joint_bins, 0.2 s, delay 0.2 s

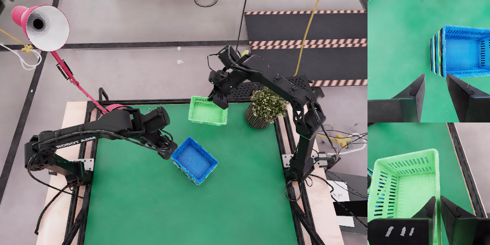R joints -49 116 108 -62 -31 -29, 291 -96 178, -12 59 -80, 95 -16 -26, 5. L joints 16 95 91 -63 1 -32, 93 92 216, 7 -39 -92, -68 -69 24, 27. Camera -145 17 967, 38 0 -92, -2 -100 -1

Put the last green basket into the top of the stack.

141 111 112 140 141 153 0 128 125 124 130 124 128 91
